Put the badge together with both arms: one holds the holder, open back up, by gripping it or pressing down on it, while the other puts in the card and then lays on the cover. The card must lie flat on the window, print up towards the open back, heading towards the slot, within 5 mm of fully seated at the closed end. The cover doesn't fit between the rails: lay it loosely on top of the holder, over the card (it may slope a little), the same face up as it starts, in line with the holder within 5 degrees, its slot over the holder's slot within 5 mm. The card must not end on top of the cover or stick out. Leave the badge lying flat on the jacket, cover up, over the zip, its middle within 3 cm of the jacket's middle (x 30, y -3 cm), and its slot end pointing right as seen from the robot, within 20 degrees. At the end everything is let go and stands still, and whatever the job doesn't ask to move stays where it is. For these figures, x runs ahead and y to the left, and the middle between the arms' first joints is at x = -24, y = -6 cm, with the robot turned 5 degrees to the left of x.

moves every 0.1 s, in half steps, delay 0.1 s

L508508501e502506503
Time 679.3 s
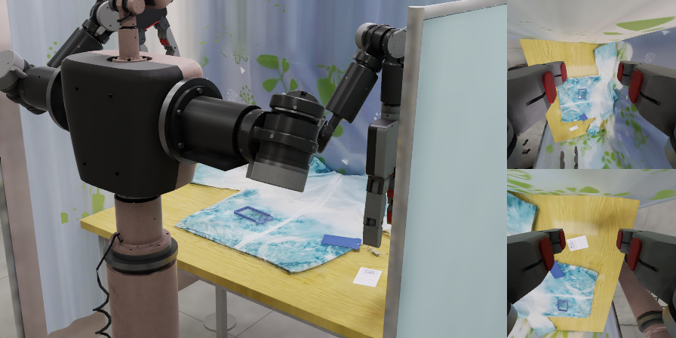C519 R572645572501600501440501420103e534588573 L431582723521595522559470575103e403538673

R494502499 L530534502494504499500e511522507
R494502499 L558566505489508496500e518544516
R496502501 L582598501487510493500e525568521
R494502499 L600626494483510491500e529590523
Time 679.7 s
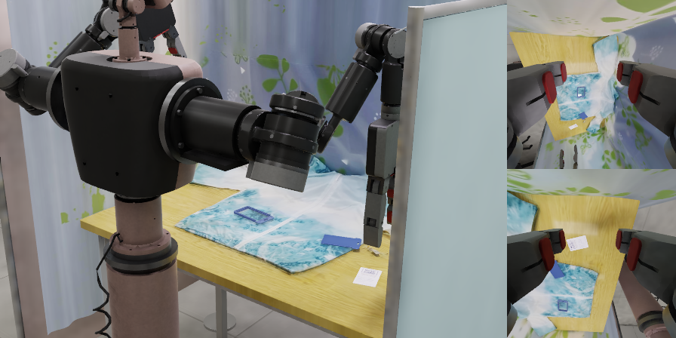C519 R572645572501600501440501420105e534588573 L440592725524595518560471574106e405544676

R494502499 L612650480476510489500e525604521
L617666461470508485500e520616515
L614672440469506484500e516626508
L607672422466502483500e509630495
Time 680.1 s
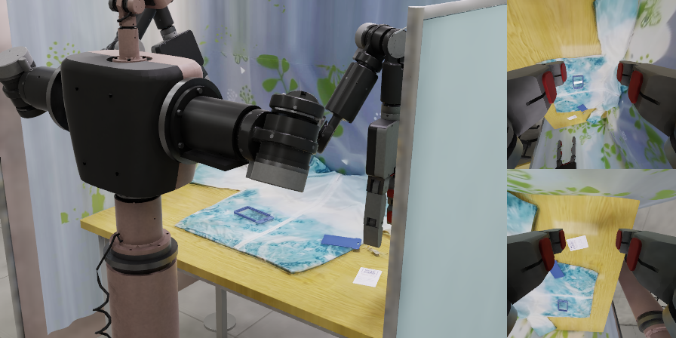C519 R572645572501600501440501420105e534588573 L465623721536593499561477575106e409566680

L596666408463500483500e500626487
L581650400462498484500e494620479
L564632398463494486500e488610472
L551608403466492486500e484598467
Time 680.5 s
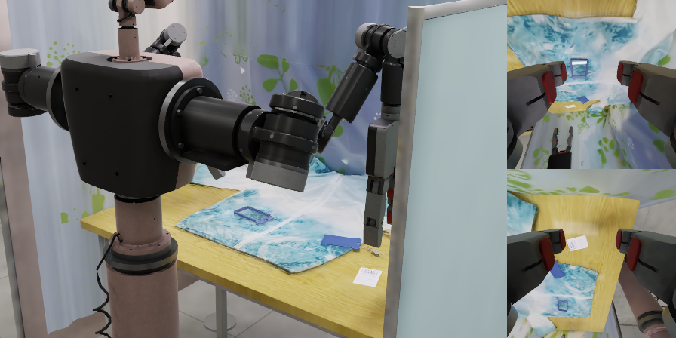C519 R572645572501600501440501420105e534588573 L485655704549584478557488581106e409591677

L538584416471492490500e482580468
L525560434479494493500e486556473
L512536457488498497500e492534481
L504514479e498512491
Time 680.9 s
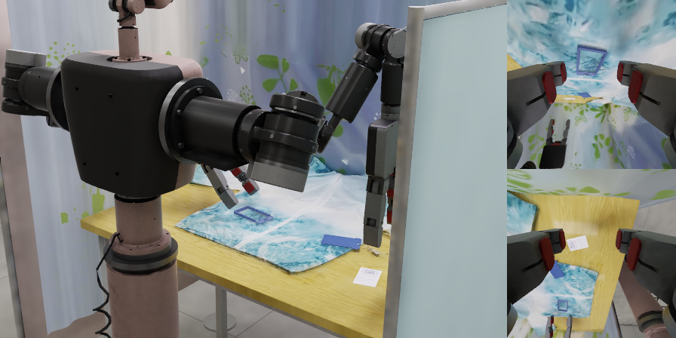C519 R572645572501600501440501420105e534588573 L493671690557575467552499586106e406606672

L500502490
L501500492
L501500492
L499500493
L499500493
L499500496
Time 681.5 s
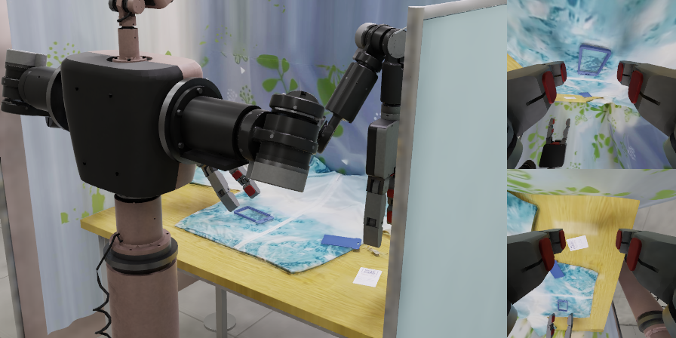C519 R572645572501600501440501420105e534588573 L493672688557575466552500586106e406607672

hold
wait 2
L503504500500500500478
L504508499500500500478
L504508499
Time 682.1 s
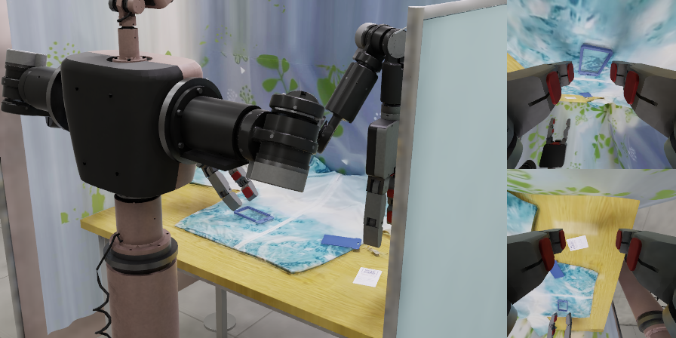C519 R572645572501600501440501420105e534588573 L493672688557575465552500585080e406607672

L504508499
L503508498
L502506499
L503504500
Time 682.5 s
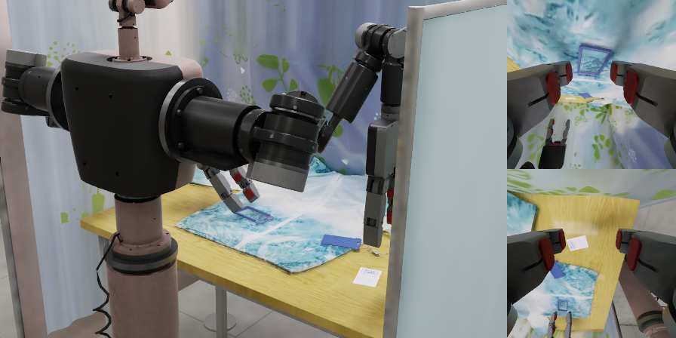C519 R572645572501600501440501420105e534588573 L494673688557574465552500585082e406607672

L503504500
L502506499
L503506500
L503504500
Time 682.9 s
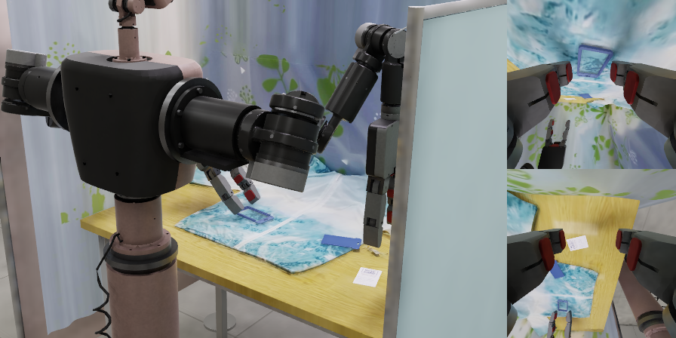C519 R572645572501600501440501420105e534588573 L495675687557574465552500585082e406607672

L502504499
L502504499
L502504499
L501504502498500501500e493496511
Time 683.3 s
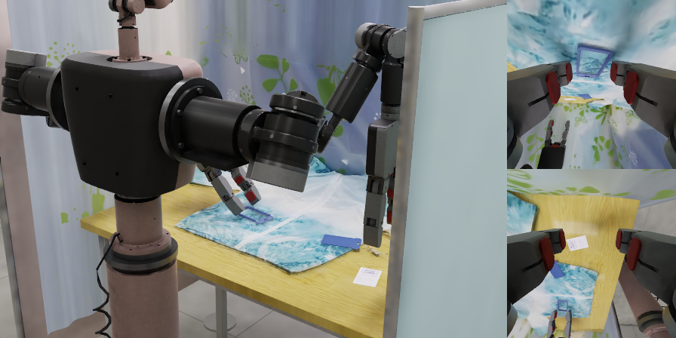C519 R572645572501600501440501420105e534588573 L496675687557574465552500585082e406607672

L503504500e493496511
L502506499
L501504502
hold
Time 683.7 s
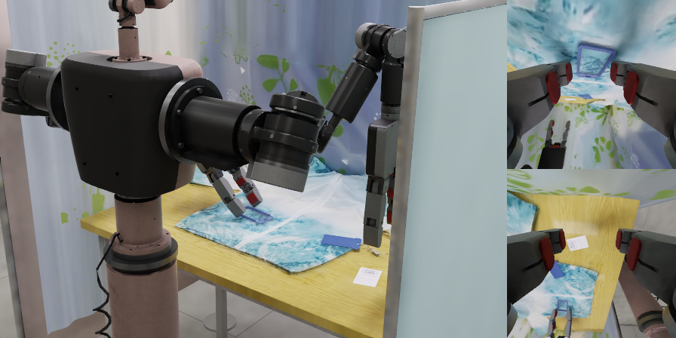C519 R572645572501600501440501420105e534588573 L497676686556574464553501585082e405606673

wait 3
L498502501
L500502503
L498502504
L498502504
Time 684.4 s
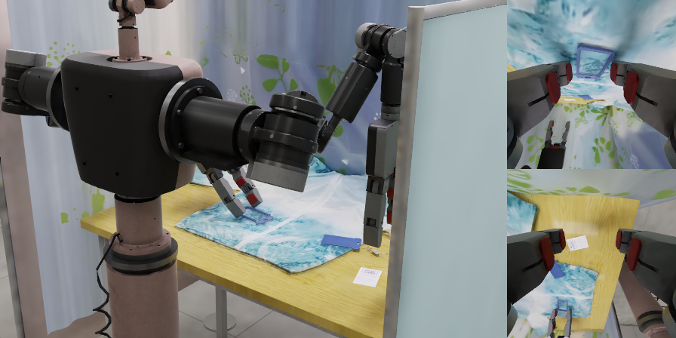C519 R572645572501600501440501420105e534588573 L496677687556575464552501585082e405606673

L499502506
L499500506
L498500504
hold
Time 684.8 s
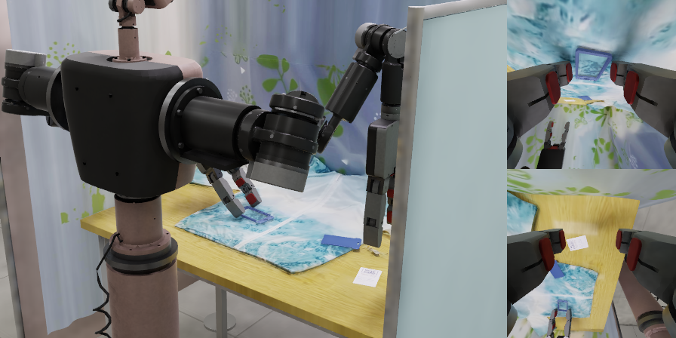C519 R572645572501600501440501420105e534588573 L496677688556575465552501585082e405605674

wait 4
L501502502
hold
hold
L500502500
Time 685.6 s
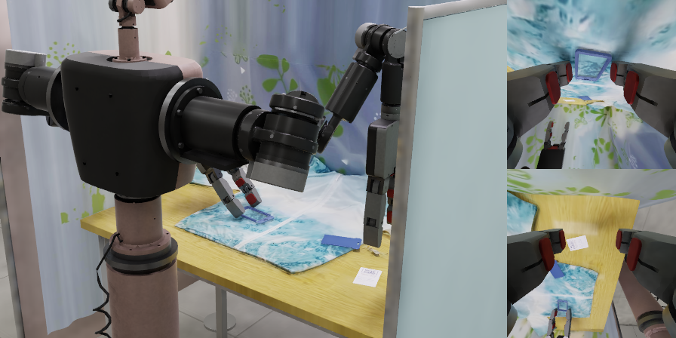C519 R572645572501600501440501420105e534588573 L496677688556575465552501585082e405605674

L500504500
L500504500
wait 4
L500498500
L498496501
hold
L500498500500500500481
L500500500500500500481
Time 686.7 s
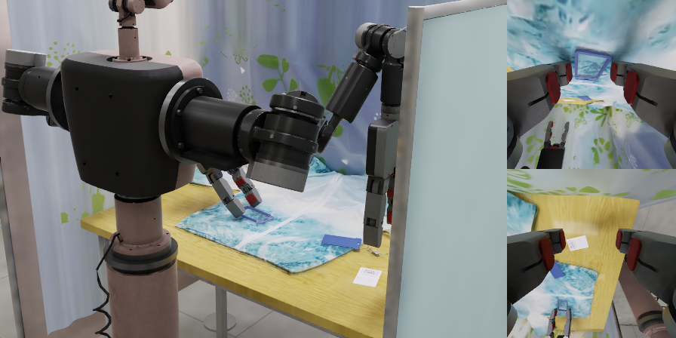C519 R572645572501600501440501420105e534588573 L496677688556575464552501585075e405605674

L500500500500500500506
hold
hold
hold
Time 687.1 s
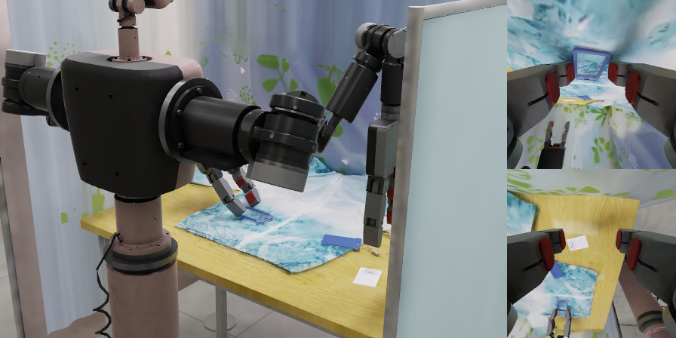C519 R572645572501600501440501420105e534588573 L496677688556575465553501585065e405605674

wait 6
L500486500
L500472500
L501480502
L500494500
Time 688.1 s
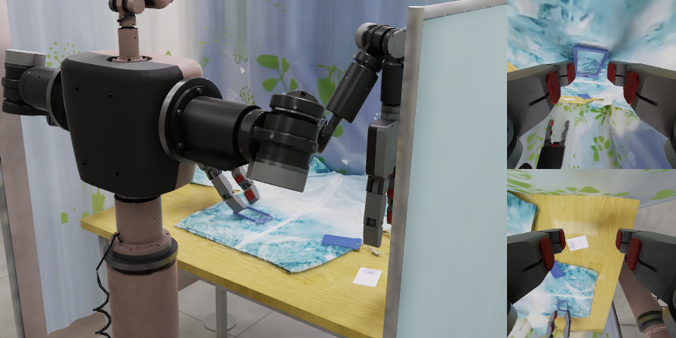C519 R572645572501600501440501420105e534588573 L496674689557575465552501585064e405604674

hold
hold
hold
hold
L503502495496498495519
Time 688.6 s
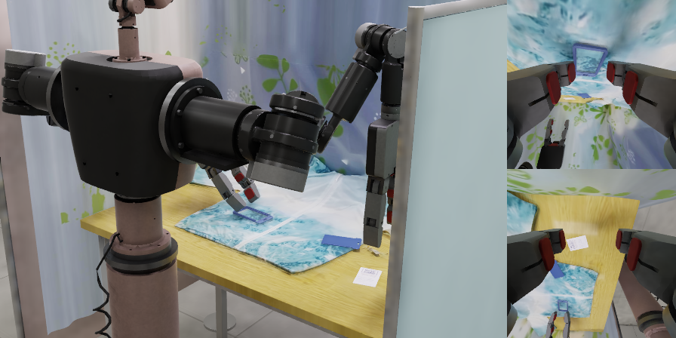C519 R572645572501600501440501420105e534588573 L496674689557575465552501585064e405605674

L508502491495496491519
L507502489495498491508
L505502491494498492500
L505502491495498494500
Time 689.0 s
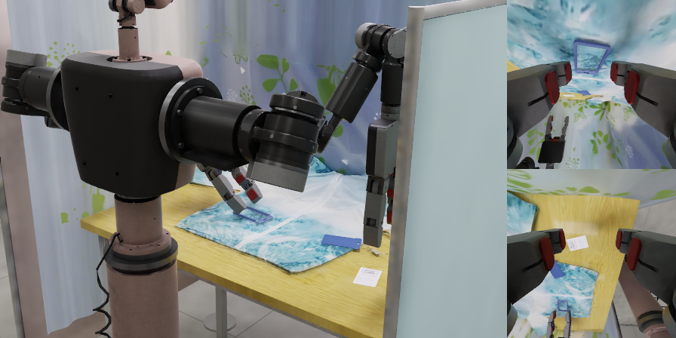C519 R572645572501600501440501420105e534588573 L497674686561570463551501586082e404609673

L505502491495498494500
L503500495
L502502496499498496500
L502504496499498496500
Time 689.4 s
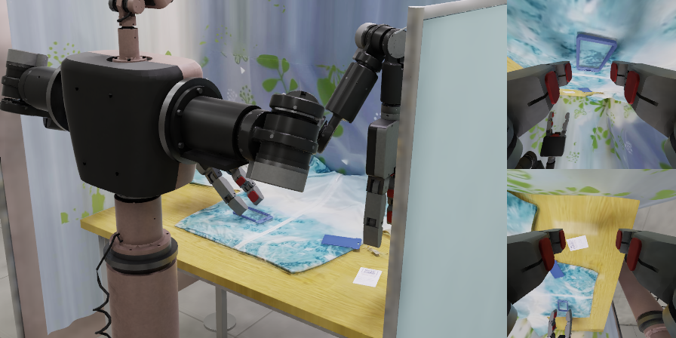C519 R572645572501600501440501420105e534588573 L498674685564567462550501587082e403611672

L502506493498500497500
L503504495498500497500
L503504498498498497500
L502504496
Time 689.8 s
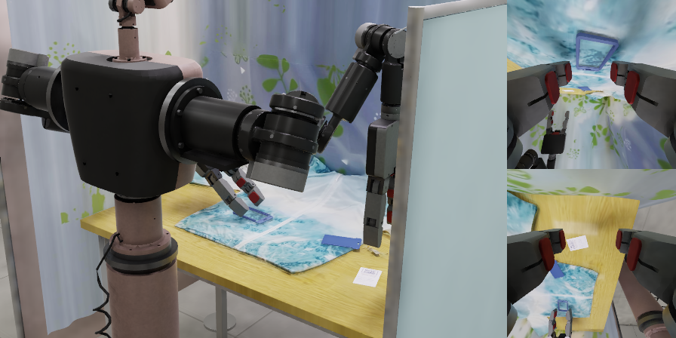C519 R572645572501600501440501420105e534588573 L499675684566565462549501587082e402613671

L502502496498500497500
L502502496
L500504497498498497500
L500504497
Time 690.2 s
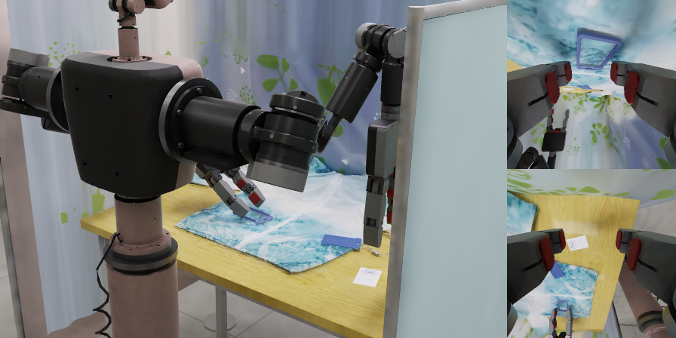C519 R572645572501600501440501420105e534588573 L499675683568563461549501587082e401614670

L502504496499500496500
L503502498
L502504496498498497500
L502504496
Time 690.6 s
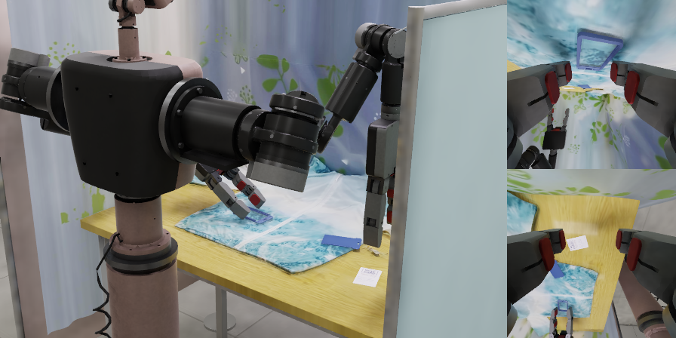C519 R572645572501600501440501420105e534588573 L500676683569560461548501588082e401616669

L500504497
hold
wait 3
L503500500
L502502503
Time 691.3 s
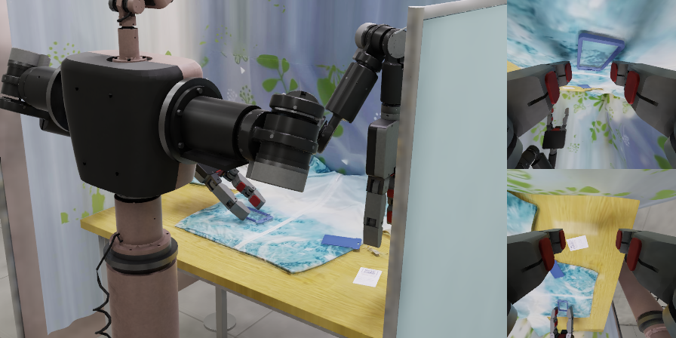C519 R572645572501600501440501420105e534588573 L500676683570560461548501588082e400617669

L502502503
L502502503
L502502503
L502502503
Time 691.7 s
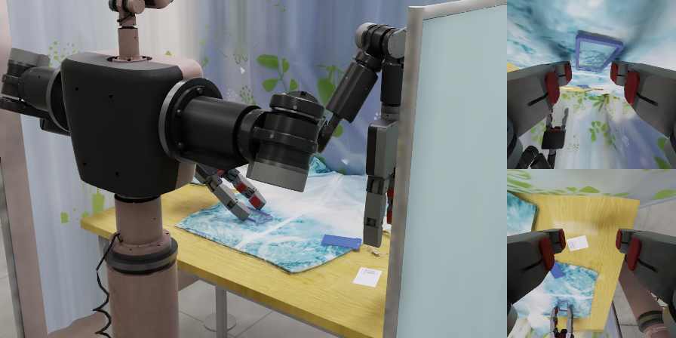C519 R572645572501600501440501420105e534588573 L500677683570560461548501588082e400616669

hold
hold
hold
hold
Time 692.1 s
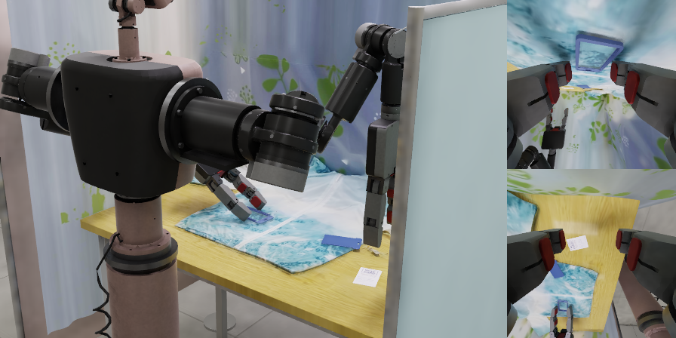C519 R572645572501600501440501420105e534588573 L501677683570560461548501588082e400616669

hold
L500502500
hold
L500502500
L500504500
hold
L500500500
hold
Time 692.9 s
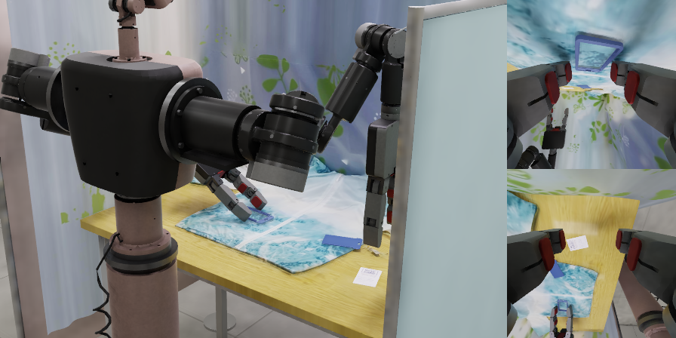C519 R572645572501600501440501420105e534588573 L501677683570559461548501588082e400616670

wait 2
L500502500500500500490
L500502500500500500490
L500502500500500500510
hold
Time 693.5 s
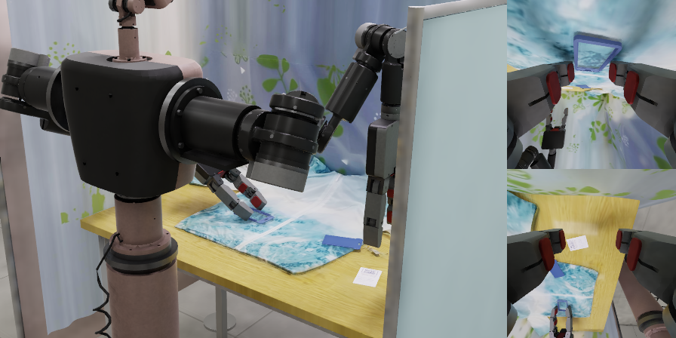C519 R572645572501600501440501420105e534588573 L501677683571559461548501588073e400616670

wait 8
L500502500
hold
hold
hold
hold
hold
L500502500500500500490
L500500500500500500490
L500500500500500500505
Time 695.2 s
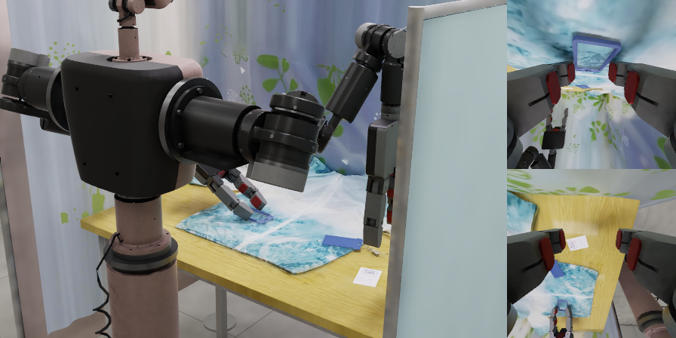C519 R572645572501600501440501420105e534588573 L501678683571559461548500588059e400616670

hold
hold
hold
hold
